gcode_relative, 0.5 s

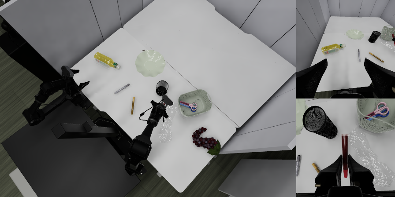R 368 -137 122, 37 17 -91, 7 -99 -16, 14. L 100 308 250, 85 -2 -53, 0 -100 3, 100. Camera 77 -315 1392, 20 21 -96, 75 -66 1

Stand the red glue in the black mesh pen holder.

T1 G91 G1 X67.9 Y58.9 Z68.8 A1.9 B-32.2 C10.8 S0.0
